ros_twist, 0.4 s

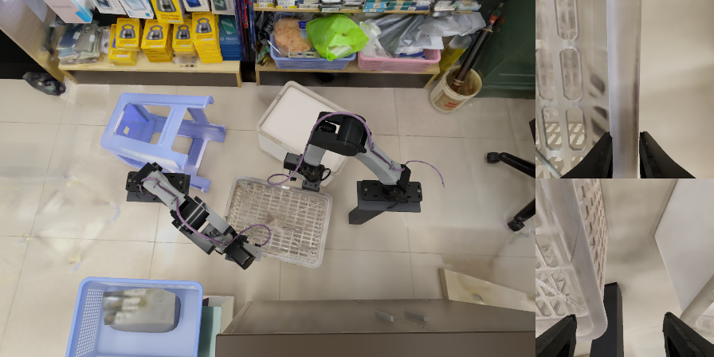R 79 -166 292, -2 -17 -99, 97 -24 2, 55. L -197 111 239, -2 -21 -98, -98 19 -2, 16. Camera -284 -1 1507, 29 2 -96, 4 -100 -1

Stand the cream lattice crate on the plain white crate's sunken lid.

right_twist: {linear: {x: -0.027, y: -0.015, z: -0.016}, angular: {x: 0.07, y: -0.02, z: 0.08}}
right_gripper: {position: 0.056}
left_twist: {linear: {x: 0.000, y: 0.000, z: 0.000}, angular: {x: 0.00, y: 0.00, z: 0.00}}
left_gripper: {position: 0.000}
